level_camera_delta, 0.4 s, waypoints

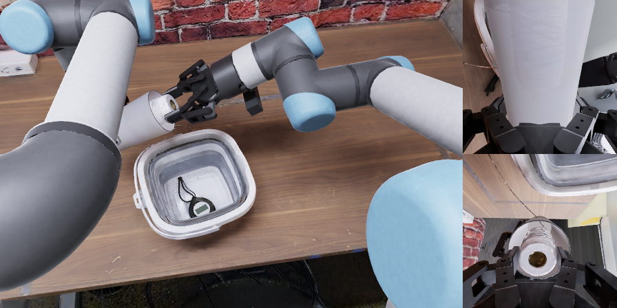R -116 604 510, -87 47 -13, 15 0 -99, 47. L -226 665 491, 35 82 -44, -10 -44 -89, 77. Camera 875, 0 84 55, 100 0 0

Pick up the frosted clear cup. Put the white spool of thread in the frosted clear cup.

R501502499500500500465 L500500500500500500460
